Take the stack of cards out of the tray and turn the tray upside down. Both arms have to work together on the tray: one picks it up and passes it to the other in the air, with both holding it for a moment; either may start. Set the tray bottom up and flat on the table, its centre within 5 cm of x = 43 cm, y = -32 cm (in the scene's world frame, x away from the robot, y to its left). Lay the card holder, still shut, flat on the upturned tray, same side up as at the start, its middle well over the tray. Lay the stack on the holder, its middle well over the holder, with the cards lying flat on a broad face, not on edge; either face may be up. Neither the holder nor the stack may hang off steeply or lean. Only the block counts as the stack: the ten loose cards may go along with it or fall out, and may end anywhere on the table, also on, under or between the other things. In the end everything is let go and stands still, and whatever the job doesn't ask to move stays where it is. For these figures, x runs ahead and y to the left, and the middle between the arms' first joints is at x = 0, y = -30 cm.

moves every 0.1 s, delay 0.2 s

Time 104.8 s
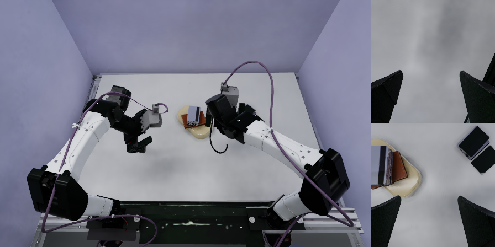C557 R532681372509562578599500489086 L456683348553584510521498402085

hold
hold
hold
hold
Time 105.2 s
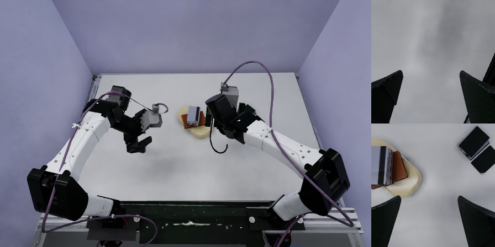C557 R532681372509562578599500489086 L456683348553584510521498402085

hold
hold
hold
hold
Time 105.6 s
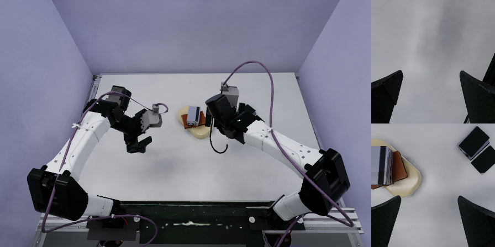C557 R532681372509562578599500489086 L456683348553584510521498402085

done
